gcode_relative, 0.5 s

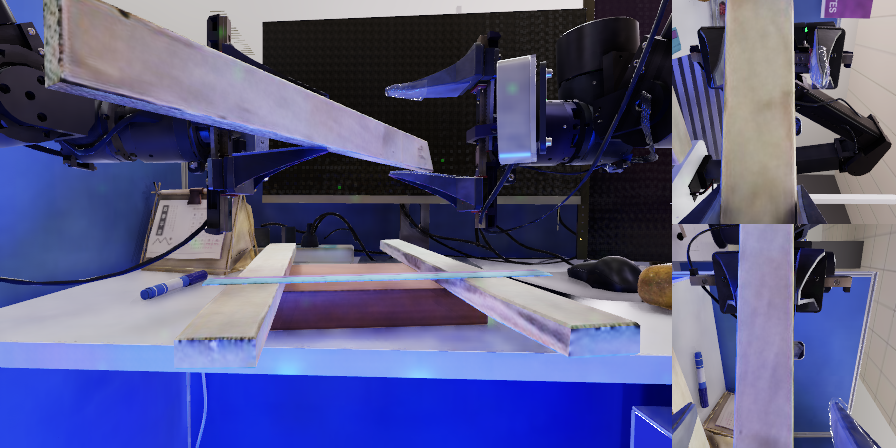R 332 -81 190, 5 100 -1, 1 1 100, 70. L 288 3 190, -5 -100 0, 1 -1 100, 38. Camera -24 -12 125, 100 -2 -5, -2 -100 0

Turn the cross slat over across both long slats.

T1 G91 G1 X2.4 Y42.8 Z-3.6 A0.0 B0.0 C-0.1 S70.1
T2 G91 G1 X0.0 Y0.0 Z0.0 A0.0 B0.0 C0.0 S0.0
